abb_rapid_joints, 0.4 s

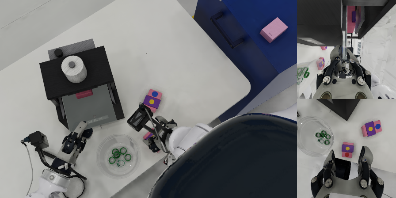R joints -59 -54 32 -121 -66 53 70, 351 -92 106, 51 10 -85, 19 -98 0, 71. L joints 64 -78 -81 -72 -13 -8 -59, 484 55 179, 43 -90 0, 0 0 100, 9. Camera 207 51 1052, 24 -20 -95, -65 -76 0
T_ROB_R: MoveAbsJ [-58.6,-54.1,32.4,-121.3,-66.1,52.9,70.2], vmax, fine, tool0;
T_ROB_R: g_MoveTo 71.3;
T_ROB_L: MoveAbsJ [64.0,-78.4,-80.5,-72.4,-13.3,-8.3,-59.5], vmax, fine, tool0;
T_ROB_L: g_MoveTo 8.8;

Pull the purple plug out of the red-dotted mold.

T_ROB_R: MoveAbsJ [-66.4,-61.3,36.2,-114.5,-73.2,53.6,68.4], vmax, fine, tool0;
T_ROB_R: g_MoveTo 70.7;
T_ROB_L: MoveAbsJ [62.1,-79.0,-80.1,-69.9,-13.1,-9.0,-59.8], vmax, fine, tool0;
T_ROB_L: g_MoveTo 0.0;
